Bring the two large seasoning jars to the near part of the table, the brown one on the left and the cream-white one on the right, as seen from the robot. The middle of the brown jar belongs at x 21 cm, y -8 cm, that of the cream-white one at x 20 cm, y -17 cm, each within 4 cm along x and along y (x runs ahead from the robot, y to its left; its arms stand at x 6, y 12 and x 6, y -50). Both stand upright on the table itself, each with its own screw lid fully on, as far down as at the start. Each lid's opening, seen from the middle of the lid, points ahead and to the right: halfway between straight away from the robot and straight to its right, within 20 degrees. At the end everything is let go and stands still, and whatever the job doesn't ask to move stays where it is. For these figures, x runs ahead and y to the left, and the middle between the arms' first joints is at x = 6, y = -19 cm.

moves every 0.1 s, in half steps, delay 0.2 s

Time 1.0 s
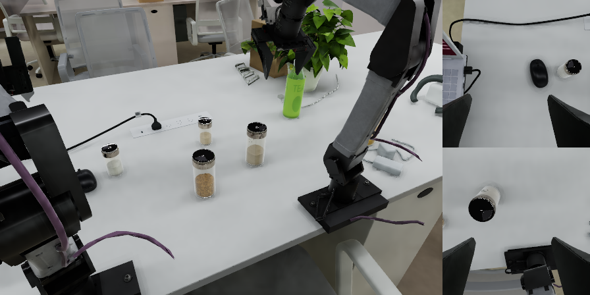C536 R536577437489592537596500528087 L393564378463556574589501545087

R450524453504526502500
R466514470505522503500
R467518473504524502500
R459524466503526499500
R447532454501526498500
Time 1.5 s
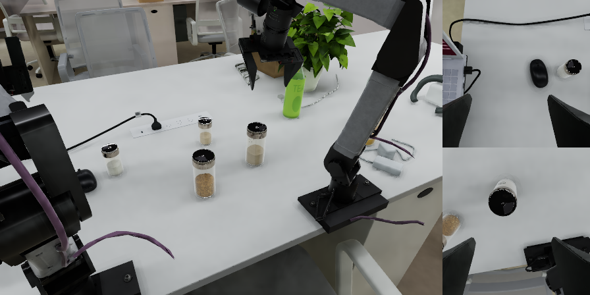C536 R528580429492592538598501520087 L393564378463556574589501545087

R465526472501522498500
R467524473503524499500
R461524465504524500500
R448532452503524499500
R463524471503522499500
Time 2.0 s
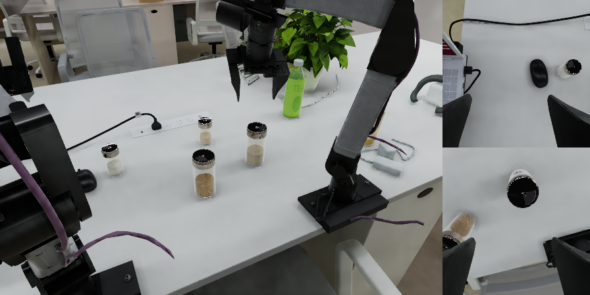C536 R518586420496593538600500510087 L393564378463556574589501545087

R463524471502522501500
R457524465504522502500
R445528453502522501500
R459518471504520502500
R453512473505522504500
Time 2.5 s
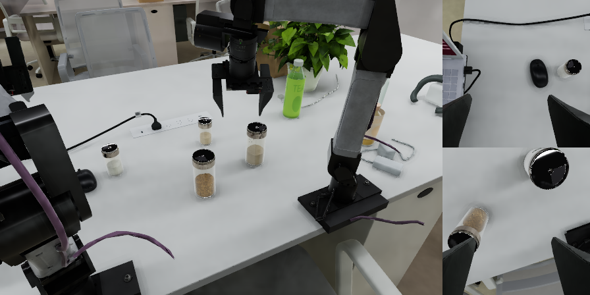C536 R510592412501593536600499501087 L393564378463556574589501545087

R445508466505522507500
R435516455504520506500
R452514470504518506500
R458510473504518506500
R458504473503516508500
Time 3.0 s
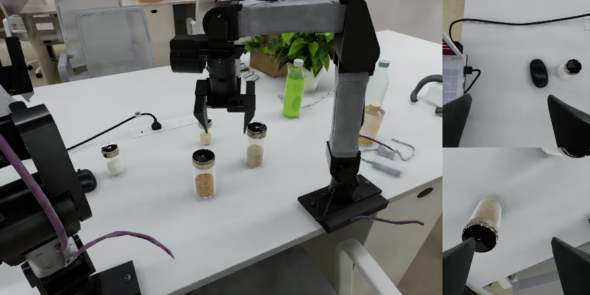C536 R500599402507594534599496490087 L393564378463556574589501545087

R453508468501514507500
R460508472502514505500
R468506475500512504500
R470502479500510504500
R476500481500510504500
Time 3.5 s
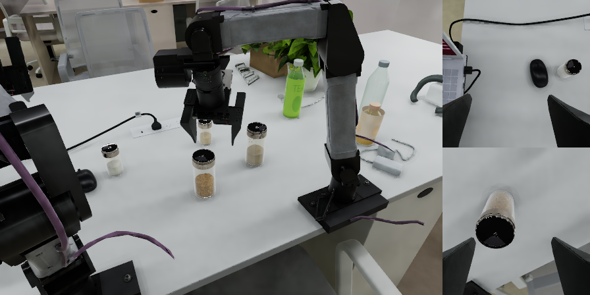C536 R494602397508594534598498482087 L393564378463556574589501545087

R477498484500510504500
R477498482500510504500
R477500482499510506500
R477502482498510504500
R482498487498506504500
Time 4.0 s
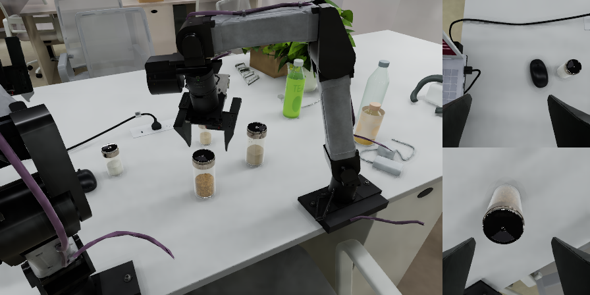C536 R491603395509594534597499476087 L393564378463556574589501545087

R485496490
R488494492
R490494493
R490494493
R490494493
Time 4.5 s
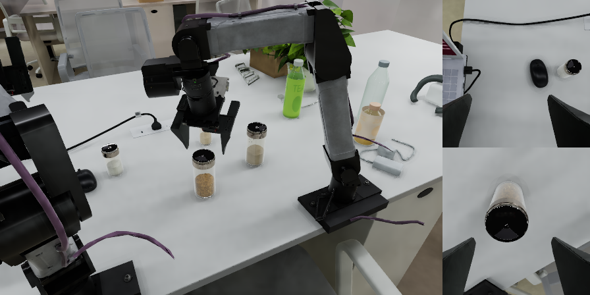C536 R490604394510594532596499473087 L393564378463556574589501545087

R492494494
R495498496
hold
hold
hold
